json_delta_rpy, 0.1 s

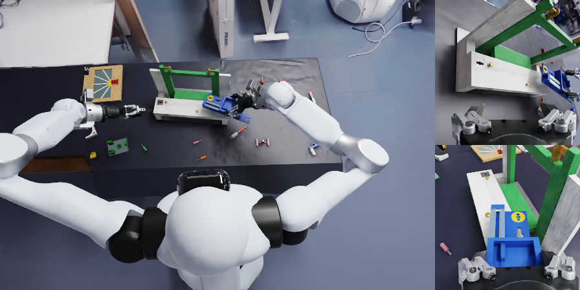R 523 -99 138, 33 61 -72, 88 -48 0, 80. L 497 248 187, 24 -76 -61, -18 -65 74, 90. Camera -28 -21 1167, 34 -2 -94, -9 -100 -1

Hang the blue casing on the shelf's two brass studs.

{"right": {"position": {"x": 2.7, "y": 15.0, "z": 0.9}, "rotation": {"roll": 0.1, "pitch": 0.0, "yaw": 0.9}, "grip": 0.44}, "left": {"position": {"x": 0.8, "y": -0.6, "z": -0.8}, "rotation": {"roll": -0.4, "pitch": 0.2, "yaw": -0.3}}}
